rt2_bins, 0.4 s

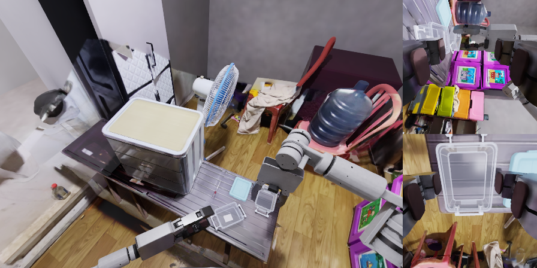R 481 -323 37, 0 0 -100, 48 88 0, 101. L 355 -30 138, 44 -89 -12, 3 -12 99, 101. Base. Camera 62 1 942, 69 0 -73, 0 -100 0

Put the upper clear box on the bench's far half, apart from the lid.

0 131 130 182 129 127 129 0 128 128 128 128 128 128 2 128 128 128
